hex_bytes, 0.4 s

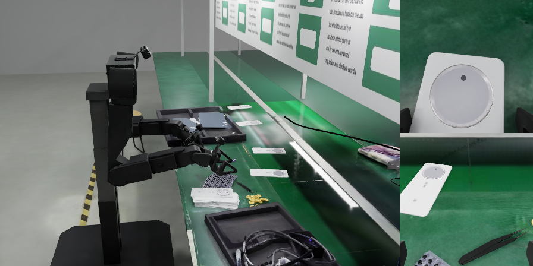R 137 717 1559, 93 36 11, 12 0 -99, 99. L 0 793 1912, 70 69 -18, -25 0 -97, 86. Camera 806, 0 34 94, 100 0 0

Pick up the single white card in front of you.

8008008008008008000197F98197F77D67FF8282D7
